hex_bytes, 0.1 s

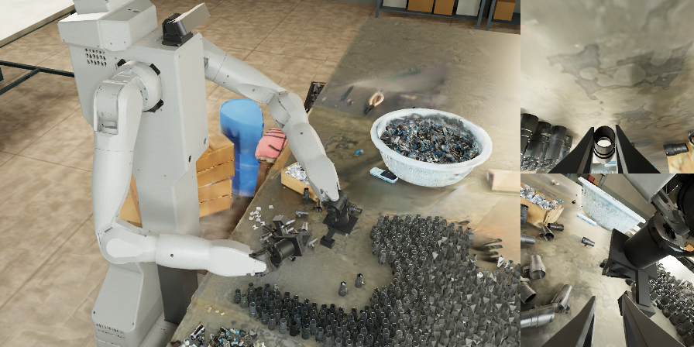R 153 1201 1393, 71 8 70, 63 -51 -59, 25. L 289 1264 1482, 23 91 35, -82 -1 57, 19. Camera 1310, 0 56 83, 100 0 0

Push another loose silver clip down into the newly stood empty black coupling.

84F7A382B8BD83976CB7B7FB7FE7FB800800800D21
